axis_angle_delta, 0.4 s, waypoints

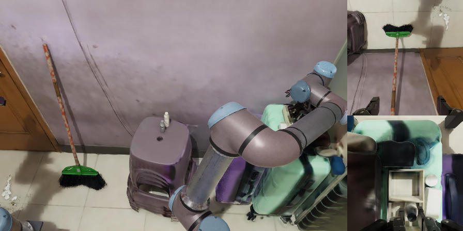R 523 -805 738, 0 0 -100, 1 100 0, 23. L 375 454 953, 52 -2 -85, 2 100 0, 88. Camera -296 -270 1717, 64 3 -77, 5 -100 0

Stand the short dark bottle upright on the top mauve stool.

right position: 0.0 0.0 4.1; rotation: -0.48 -0.42 -0.77 0.4; gripper: 0.0
